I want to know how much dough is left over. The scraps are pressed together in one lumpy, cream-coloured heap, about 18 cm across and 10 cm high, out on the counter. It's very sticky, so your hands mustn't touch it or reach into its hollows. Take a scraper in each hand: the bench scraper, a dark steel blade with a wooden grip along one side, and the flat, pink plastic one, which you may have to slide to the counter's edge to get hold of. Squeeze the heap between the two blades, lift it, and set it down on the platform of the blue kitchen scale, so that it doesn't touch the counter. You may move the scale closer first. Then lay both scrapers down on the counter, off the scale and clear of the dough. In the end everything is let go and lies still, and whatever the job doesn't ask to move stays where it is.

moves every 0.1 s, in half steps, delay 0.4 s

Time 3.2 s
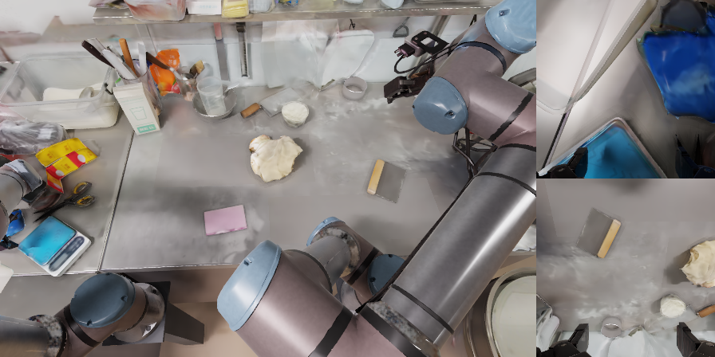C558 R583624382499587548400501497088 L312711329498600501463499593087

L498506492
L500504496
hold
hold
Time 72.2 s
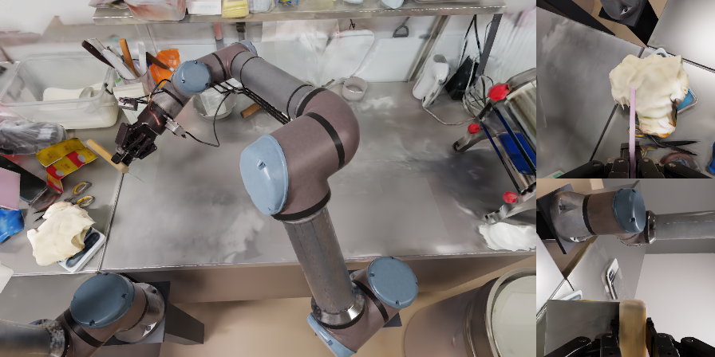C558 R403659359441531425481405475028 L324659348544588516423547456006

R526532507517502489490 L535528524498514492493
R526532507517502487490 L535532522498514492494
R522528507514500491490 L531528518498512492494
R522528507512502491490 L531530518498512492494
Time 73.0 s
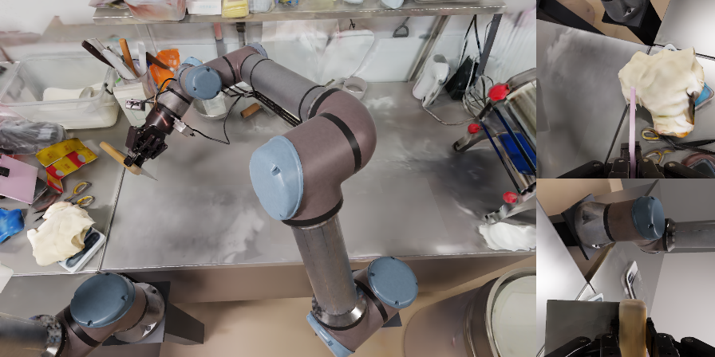C558 R409664360444544430473410466028 L330663354550586511421550463006

R524536507517502487490 L535536520498514492494
R522534507515502489490 L531534518498512492494
R522534507515502489490 L533534518498512492494
R520534505515500489490 L533534518500512492494
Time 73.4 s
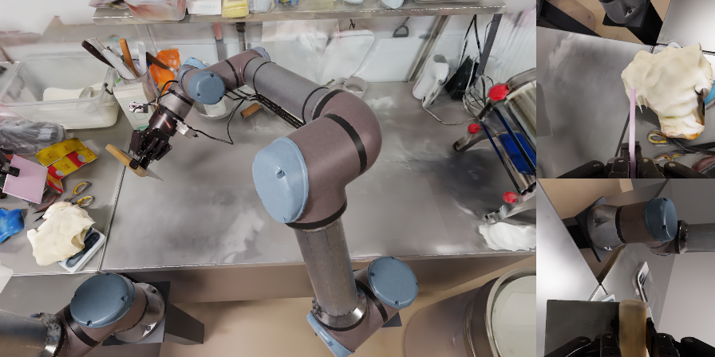C558 R411668361446550433469414461028 L334666357553585508421552467006

R520534505515500489490 L533534518500512492494
R522534505515500489490 L533534518500514492494
R522536505517502489490 L533534518500514492494
R522536505517502489490 L535534518500514492494
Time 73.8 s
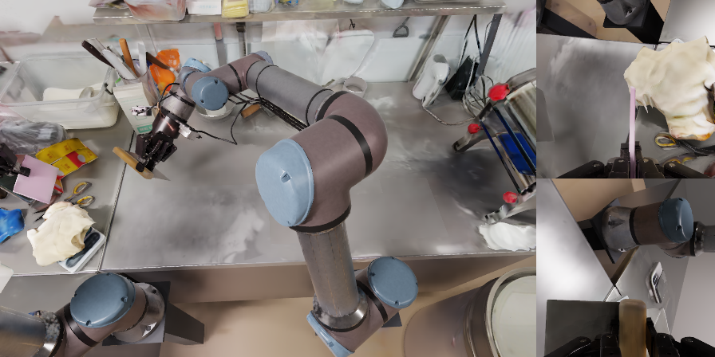C558 R414672361448557436464418456028 L338670359556583505421555471006

R520534505515502489490 L531532516500512492494
R520534505515502489490 L533534516500512492494
R520534505515502489490 L533534516501512490494
R520534505515502489490 L533534518501512490494
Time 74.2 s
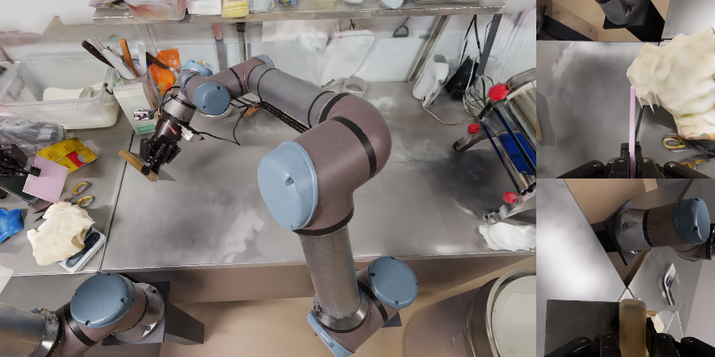C558 R417676362451563440460423451028 L341673361558581503421557476006

R520534505517502487490 L533536518501512490494
R520536505517502487490 L533536518501512490494
R522536505517502487490 L535536518501514490494
R520532505515500489490 L531532516498512492494
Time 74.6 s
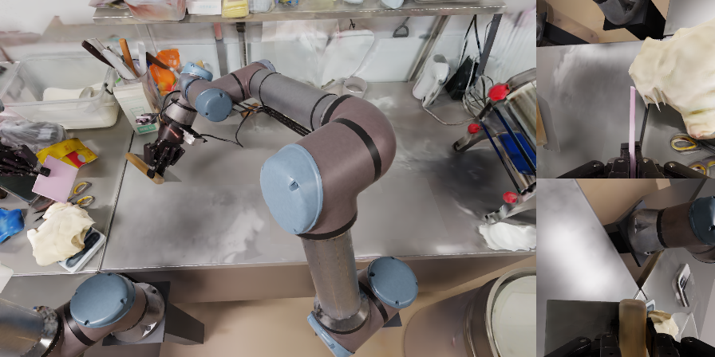C558 R419680362453569445456428447028 L345677363561579500422560480006

R518532505515500489490 L531532516501512490494
R518532507515500489490 L531532516501512490494
R518534507515502489490 L533534516501512490494
R518536507517502489490 L533536516501512490494
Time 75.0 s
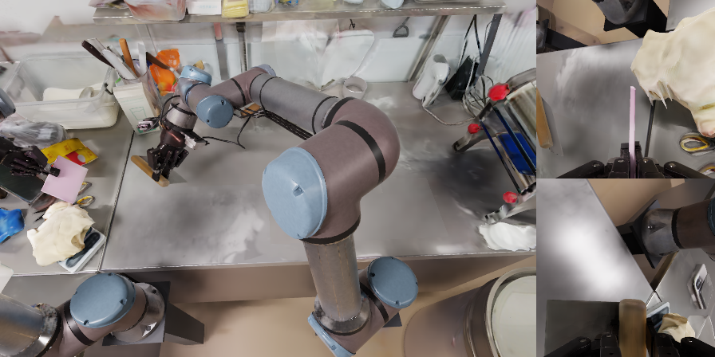C558 R422684362457575450452434442028 L349681366564577497424563484006

R520536505517502489490 L533536516501512490494
R520538505517502489490 L535536516501514490494
R516532505515502489490 L529532513501512490494
R516532505515502489490 L531532512501512490494
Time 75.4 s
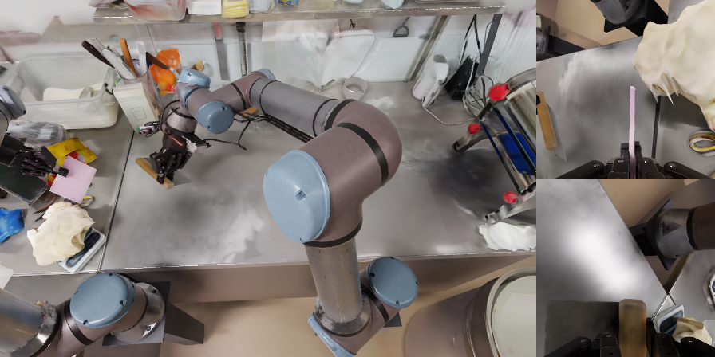C558 R424688363461580454449440439028 L352684368566575494425566488006

R516532505515502489490 L531532512501512490494
R516534505515502489490 L531534512501512490494
R518536505517502489490 L533536514501512490494
R518538505517502489490 L533536514501512490494
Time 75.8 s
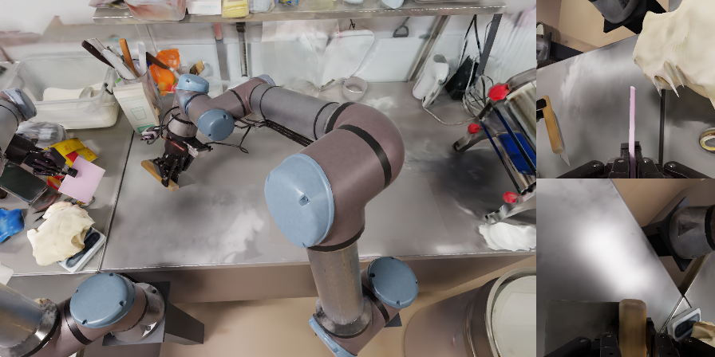C558 R426692363464584460446446435028 L356688370569572491427568493006

R518538505517502487490 L533536514501514490494
R514532505515500489490 L529532511501512490494
R514532505515500489490 L529532511501512490494
R514532505515500489490 L529532511501512490494
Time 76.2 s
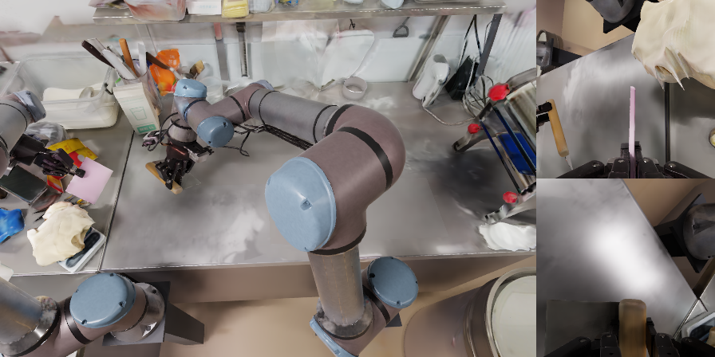C558 R428696364468588466443453433028 L359692372571569488430571496006

R514534505515502489490 L531532512501512490494
R516536505517502489490 L533534514501512488494
R516538505517502487490 L533534514501512488494
R516538505517502487490 L533536514503512488494
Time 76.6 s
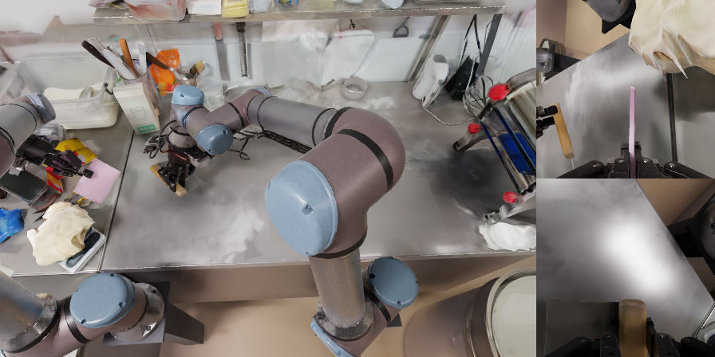C558 R430700364472592471440460430028 L363696374573567485432574500006

R512532505515502489490 L527530511501510490494
R512534505515502489490 L527530511502510490494
R512536505515502489490 L527530511502512490494
R514538505515502489490 L529532513503512488494
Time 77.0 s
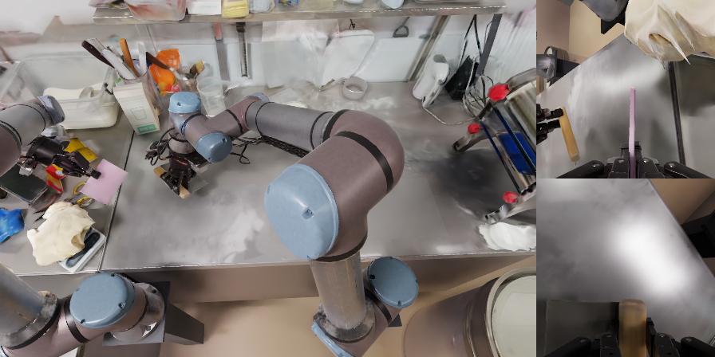C558 R432704364477595478438468428028 L367700375575564481436577504006

R516540505515502489490 L531534514503512488494
R516542505515502487490 L533534514503512488494
R516542505515502487490 L533534514501512488494
R512536505513500489490 L528528509501510490494
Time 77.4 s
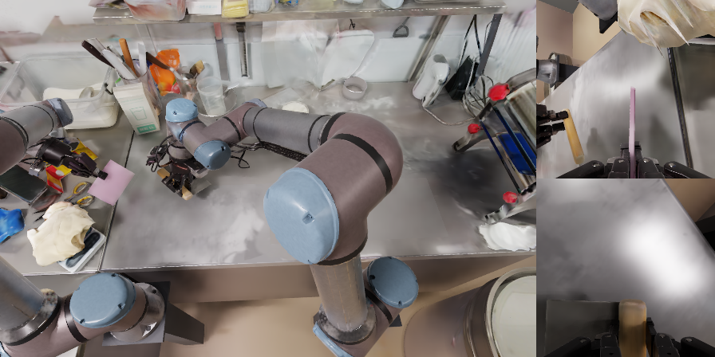C558 R433707365481597484436476427028 L370703377576561479439579508006

R512534505512500491490 L526526509501510490494
R510532504512500491490 L524526509501508490494
R510530504512502491490 L522524507501508490494
R510530502510502493490 L522524507500506492494
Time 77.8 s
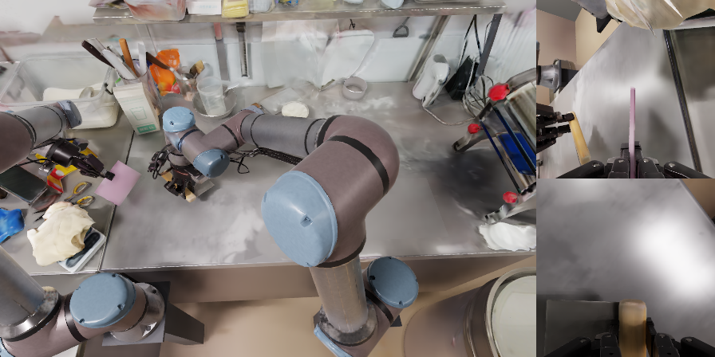C558 R435712365486599490435484426028 L373707379578557475444582512006

R510528502510502493490 L520522507500506492494
R508526502508502492490 L518520507502506492494
R508524502508500494490 L516520507502506494494
R506522502506500494490 L516518505500506494494
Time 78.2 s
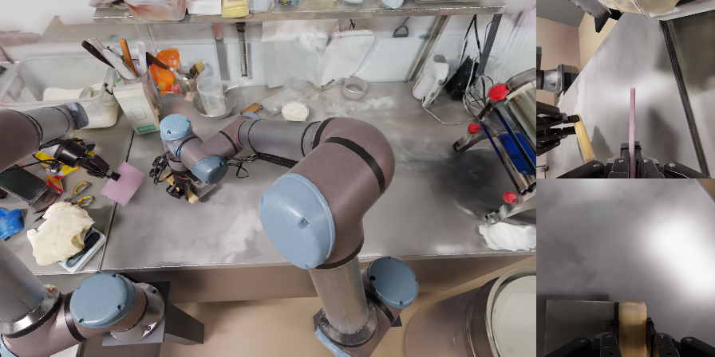C558 R436715365490599495434490425028 L376710380579555473447584514006

R506520502506500494490 L514516505500504494494
R506520502506500494490 L514514503500504494494
R506518502504500494490 L512512503
R504516502504500496490 L510510502
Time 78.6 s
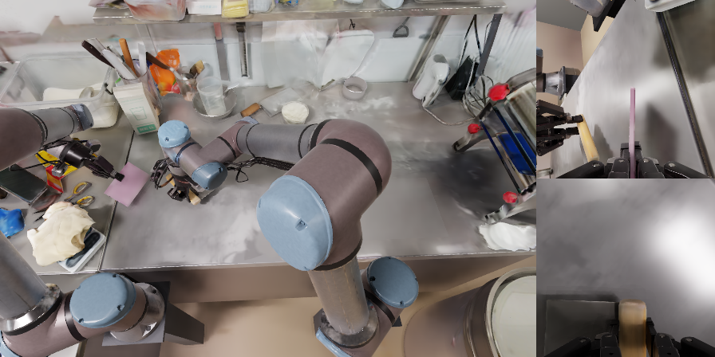C558 R437717365492600499434494426028 L378712381580553471450585516006

R504516502 L508510500
R502516502 L506510500
R502516502 L504512500500502498494
R502514502 L504512500
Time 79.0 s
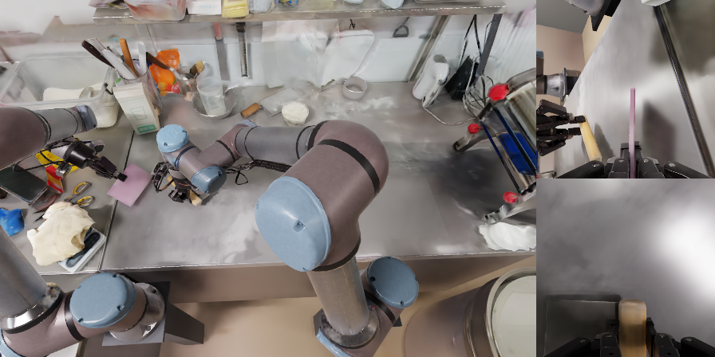C558 R438719366494600501434497425028 L379714382581551470452586517006

R502514502 L504512498
R502514502502502498490 L504510498
R502514502 L504510500
R502514502 L504510498
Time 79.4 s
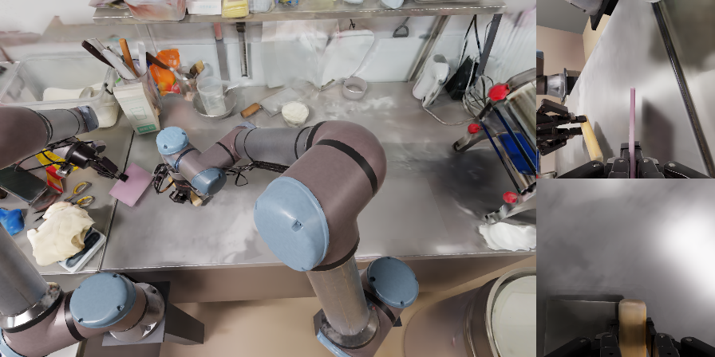C558 R438720366495600502434498425028 L380715382581551470452586517006

R502514502 L504510498
R502514502 L504510498
R500514500 L504510498
R500514500 L504510498
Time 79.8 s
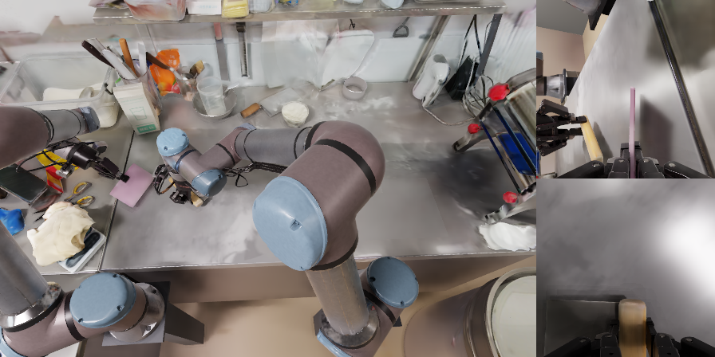C558 R438721366495600503433499426028 L380716382581551470453586518006

R500514500 L502510496498502498494
R500512502 L502508496
R502508502 L502506496
R502508502 L502504498
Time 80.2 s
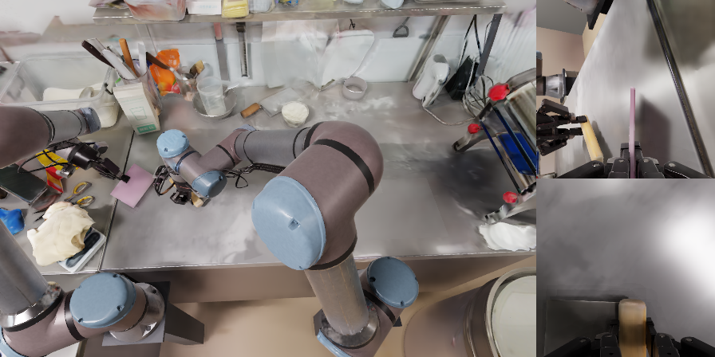C558 R438722366495600503433499426028 L380717382581551470453586518006

R502506502
R502506502
R500504502
R500504502
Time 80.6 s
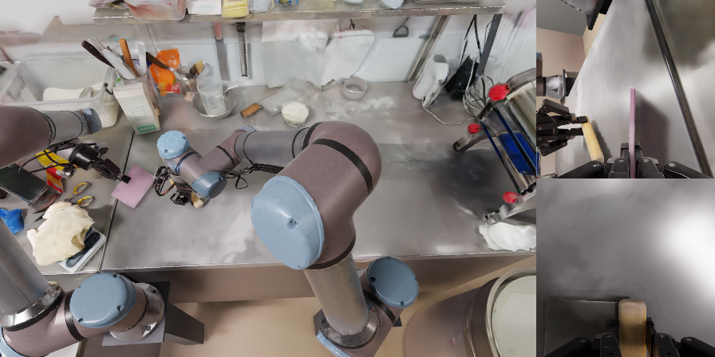C558 R438723366495600503433499426028 L380718382581550469453587518006

hold
hold
hold
hold
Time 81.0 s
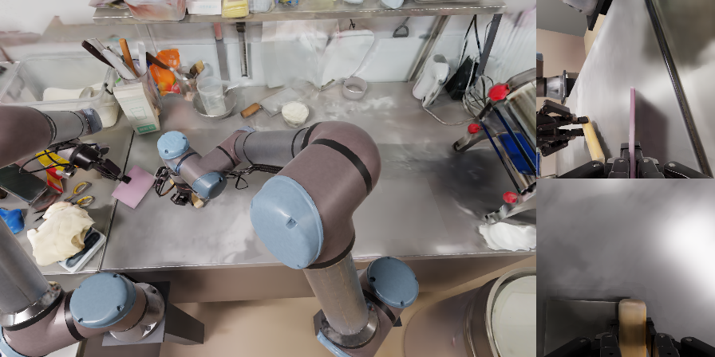C558 R438723366496600503433499426028 L381718382581550469454587518006

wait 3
R500498498500500500520 L500498500502500500531
R500498498500500500520 L500498500502500500531
R500498498500500500520 L500498500502500500531
R500498498500500500520 L500498500500500500531
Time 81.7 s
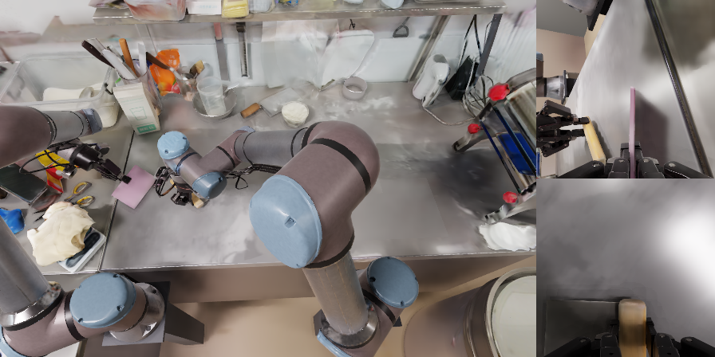C558 R438724366496600503433499426028 L381718382581550469454587518006

R500488498500500500518 L490498503500500500525
R500478500 L480500507500500500509
R500470500 L469500510
R500462500 L461502514
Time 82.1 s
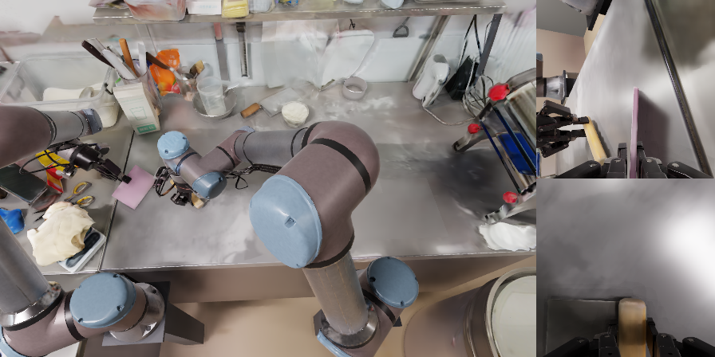C558 R438724366496600503433499426046 L381718382581550469454587518027

R500458500 L459502514
R500456500 L457502516
R500438500500500500509 L455476516498500500513
R500422500500500500509 L455452516498500500513
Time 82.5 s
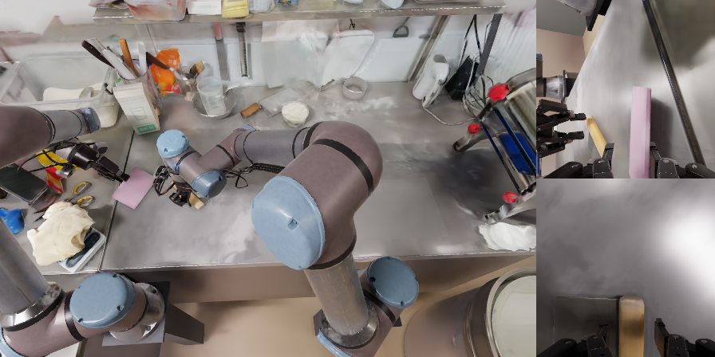C558 R438721366496600503433499426049 L378717383581550469453587519037

R500396500500500500524 L453418518498500500532
R500374500500500500524 L451390518500500500532
R500358500500500500533 L451368518500500500540
R500350500500500500530 L449354517500500500538
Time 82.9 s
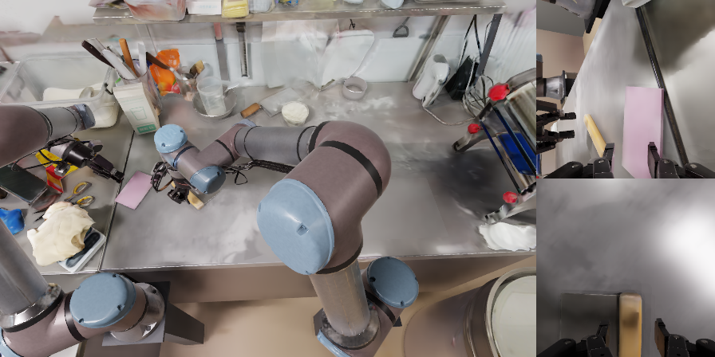C558 R438715366496600503433499426049 L373716385581550469453587518037

R500384500500500500520 L461386514500500500530
R500420500500500500515 L474420509500500500519
R500454500500500500505 L484454505500500500513
R500476500 L492476502
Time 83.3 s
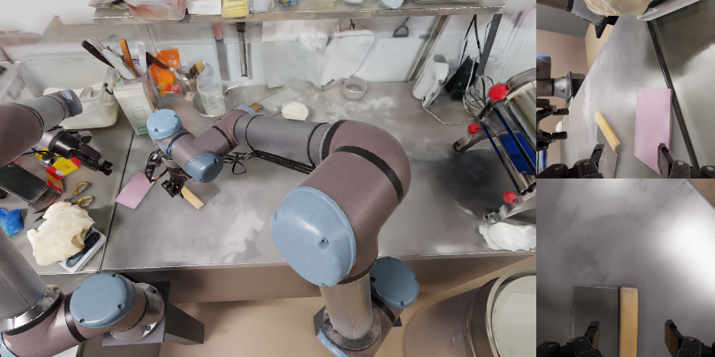C558 R438700366496600503433499426073 L367703387581550469454587518069

R500490500 L496488502
L498494500
R500506500
R500508500
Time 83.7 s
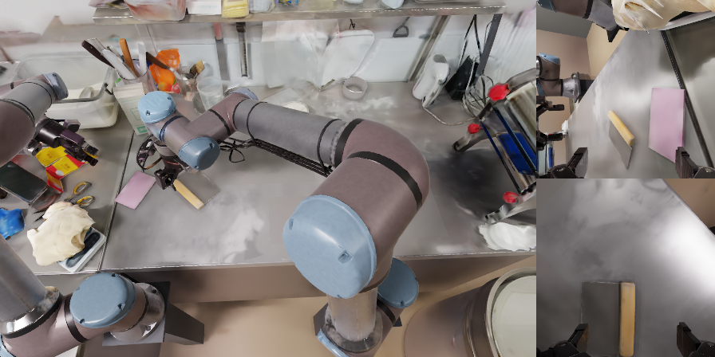C558 R438690366496600503433499426088 L364694388581550469454587518087

R500510500
R500510500
R500508500
R500506500
